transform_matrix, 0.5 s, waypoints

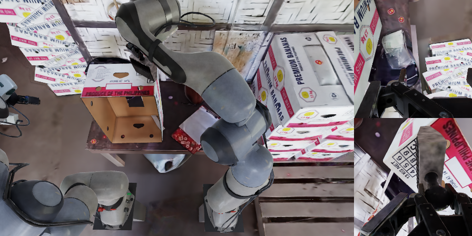R 492 117 699, 13 21 -97, -81 59 2, 36. L 350 631 535, 46 2 -89, 1 100 3, 87. Camera -137 -47 1293, 48 1 -88, 2 -100 0
right matrix: -0.571 -0.811 0.130 0.492 -0.783 0.585 0.211 0.117 -0.247 0.019 -0.969 0.699; gripper: 0.036
left matrix: -0.889 0.014 0.458 0.350 0.024 1.000 0.016 0.631 -0.457 0.026 -0.889 0.535; gripper: 0.087

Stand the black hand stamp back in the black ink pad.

right matrix: -0.623 -0.768 0.148 0.495 -0.735 0.640 0.224 -0.020 -0.266 0.031 -0.963 0.682; gripper: 0.000
left gripper: 0.088
